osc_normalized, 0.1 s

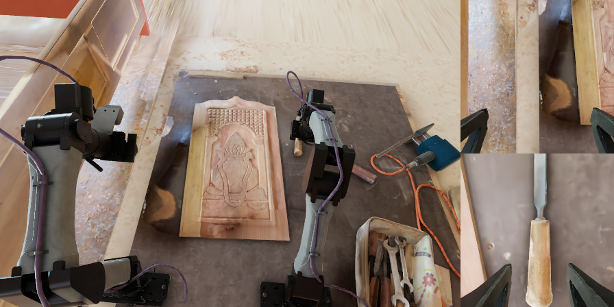R 554 -280 56, 33 -2 -94, -7 -100 0, 49. L 276 274 307, 47 0 -88, 0 -100 0, 90. Camera -90 -30 874, 55 2 -83, 7 -100 3

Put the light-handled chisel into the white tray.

[0.000, 0.000, 0.000, 0.000, 0.000, 0.000, -0.11, 0.000, 0.000, 0.000, 0.000, 0.000, 0.000, -1.00]
